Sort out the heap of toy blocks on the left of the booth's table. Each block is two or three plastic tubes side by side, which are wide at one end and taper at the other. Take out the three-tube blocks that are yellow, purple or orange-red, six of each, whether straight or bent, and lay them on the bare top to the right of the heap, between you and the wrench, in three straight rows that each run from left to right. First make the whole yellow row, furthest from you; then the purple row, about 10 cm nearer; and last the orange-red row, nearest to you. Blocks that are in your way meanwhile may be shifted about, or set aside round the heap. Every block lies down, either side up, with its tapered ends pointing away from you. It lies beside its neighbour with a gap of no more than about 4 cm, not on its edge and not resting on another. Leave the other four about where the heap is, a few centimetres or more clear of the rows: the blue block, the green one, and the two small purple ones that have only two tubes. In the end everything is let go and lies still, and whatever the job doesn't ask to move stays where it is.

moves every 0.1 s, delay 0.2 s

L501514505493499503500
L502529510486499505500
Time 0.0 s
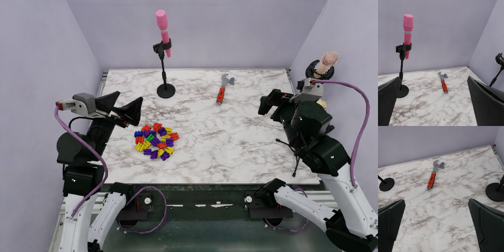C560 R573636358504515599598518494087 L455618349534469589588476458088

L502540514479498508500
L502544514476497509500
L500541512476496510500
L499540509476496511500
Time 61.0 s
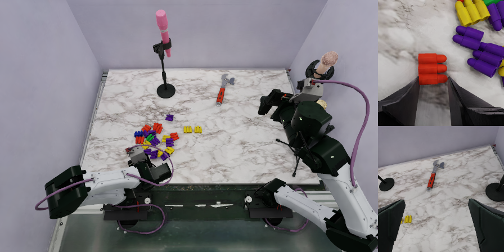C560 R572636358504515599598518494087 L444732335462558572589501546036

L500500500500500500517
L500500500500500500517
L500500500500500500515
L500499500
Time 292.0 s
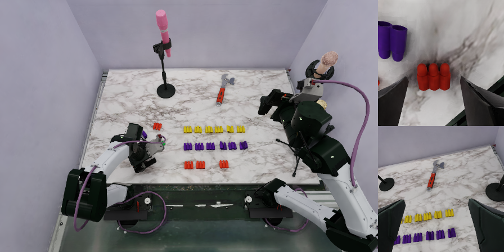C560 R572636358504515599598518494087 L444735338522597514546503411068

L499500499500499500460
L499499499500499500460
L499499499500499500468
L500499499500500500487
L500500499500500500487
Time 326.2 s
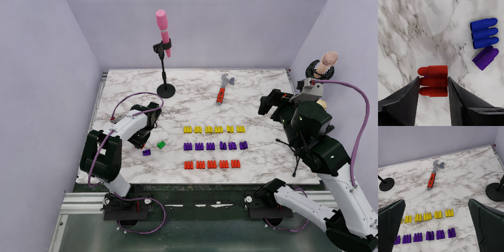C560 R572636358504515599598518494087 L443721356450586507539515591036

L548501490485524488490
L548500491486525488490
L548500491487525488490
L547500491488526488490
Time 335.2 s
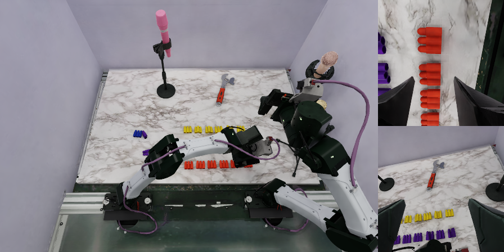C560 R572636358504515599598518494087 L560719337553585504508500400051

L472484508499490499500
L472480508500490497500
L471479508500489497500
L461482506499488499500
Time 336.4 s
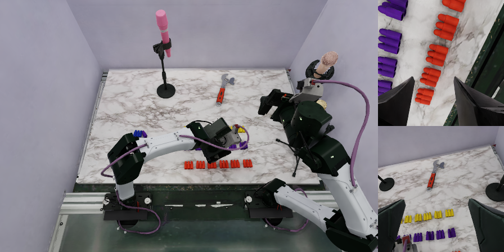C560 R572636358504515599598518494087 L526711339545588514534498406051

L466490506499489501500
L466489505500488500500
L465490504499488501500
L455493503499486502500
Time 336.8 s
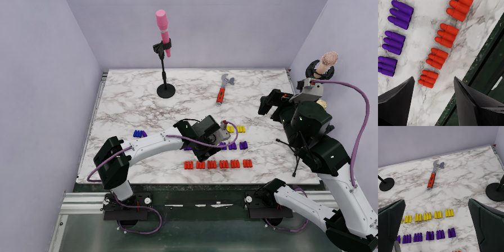C560 R572636358504515599598518494087 L516708340543589518543498410051

L465492504499489501500
L465491504500488501500
L464492503499488501500
L455494503499486502500
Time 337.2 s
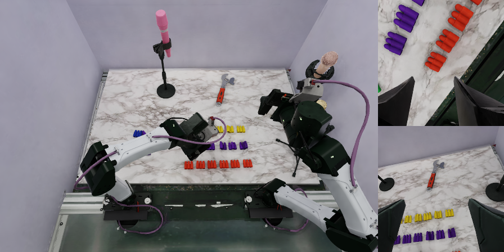C560 R572636358504515599598518494087 L504705341540589522552498415051

L464495503499489502500
L464494502500489501500
L463494502499489501500
L455495502499487502500
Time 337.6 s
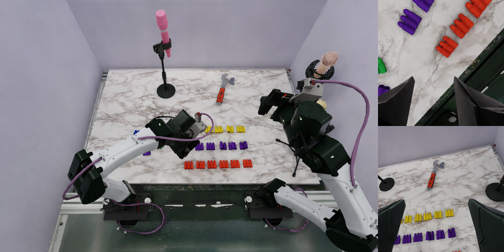C560 R572636358504515599598518494087 L493702342537589527561499421051

L464495502499489502500
L465495501499490502500
L463497500499491502500
L455496500498489502500
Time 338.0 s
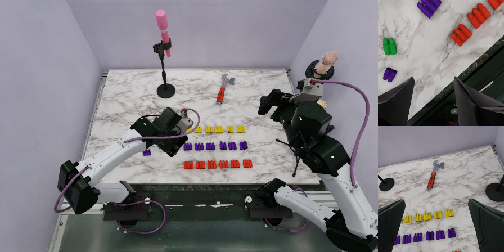C560 R572636358504515599598518494087 L482699343533589531570499428051

L465496500499491501500
L466495499500493501500
L466497499499494501500
L458497499498492502500
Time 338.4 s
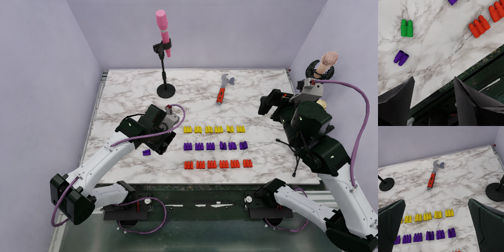C560 R572636358504515599598518494087 L470697344528589536578500437051

L467497500498494501500
L469496498498495500500
L468496498499496500500
L461493499499494499500
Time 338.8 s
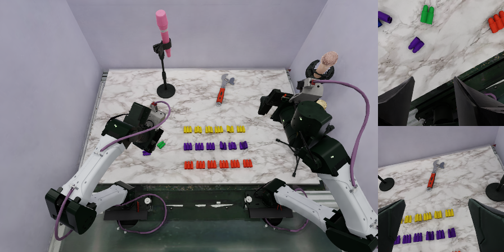C560 R572636358504515599598518494087 L458695344523589539584502446051

L471494499500496499500
L473493499500497499500
L472492500500498498500
L466489502501496498500
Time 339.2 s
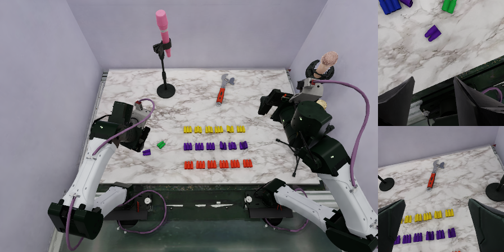C560 R572636358504515599598518494087 L446694344518589541589503455051

L472488503502497498500
L481487504503501498500
L486488505503503497500
L485489505503501497500
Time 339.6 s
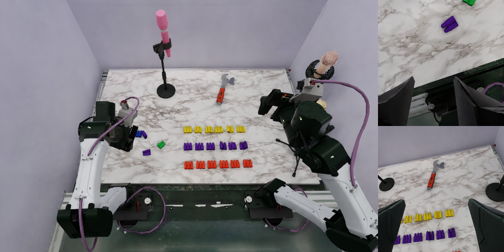C560 R572636358504515599598518494087 L435693344514590542593503463051

L486490506502500498500
L490492506502502498500
L493493506501502497500
L493493506501501497500
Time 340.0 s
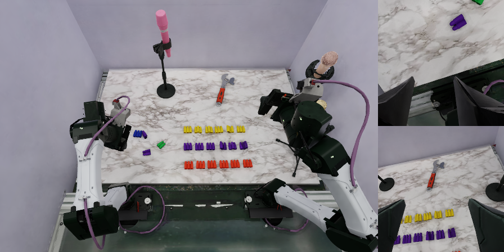C560 R572636358504515599598518494087 L429691344513589544594503465051

L494493506502501497500
L494493507502501497500
L494493507502501497500
L497493507502502498500
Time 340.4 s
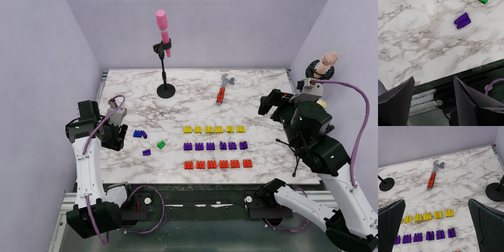C560 R572636358504515599598518494087 L426690344513589544594503467051

L500494507501502498500
L502495506501502497500
L502495506501502497500
L502495507501502497500
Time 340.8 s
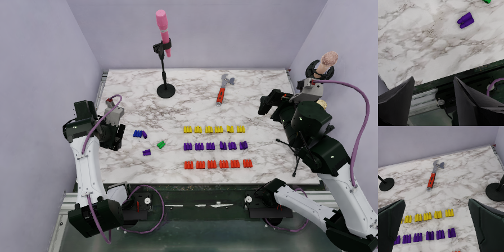C560 R572636358504515599598518494087 L425690344513589544594503467051

L502495507502502497500
L502496506
L502497503
L501498502
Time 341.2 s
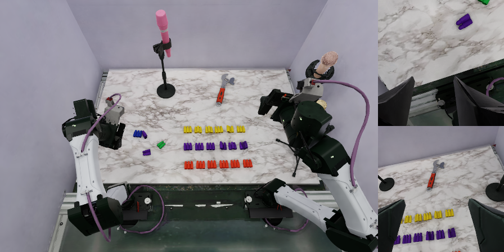C560 R572636358504515599598518494087 L425689345515588545594501466051

L500499502
hold
hold
hold
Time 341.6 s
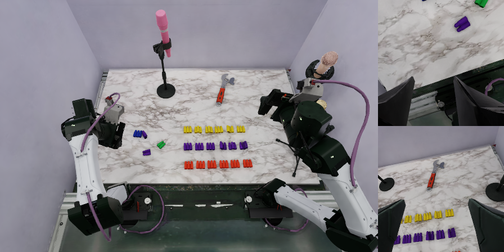C560 R572636358504515599598518494087 L426689345516588545594501465051

hold
hold
hold
hold
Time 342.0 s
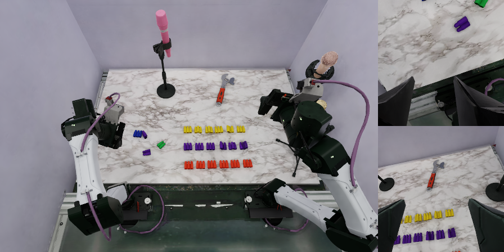C560 R572636358504515599598518494087 L426689345517588545594500465051

hold
hold
hold
hold
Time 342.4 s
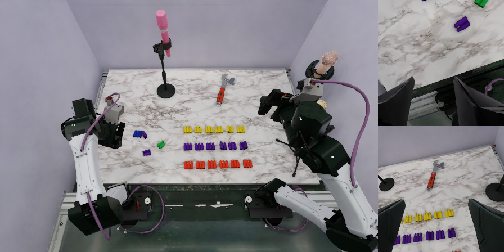C560 R572636358504515599598518494087 L426689345517588545594500465051

hold
hold
hold
hold
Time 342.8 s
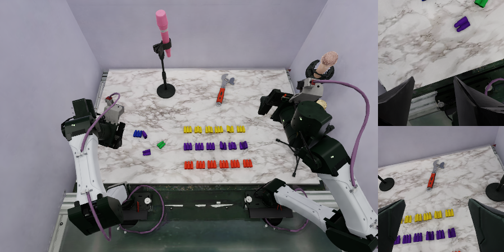C560 R572636358504515599598518494087 L426689345517588545594501465051

done
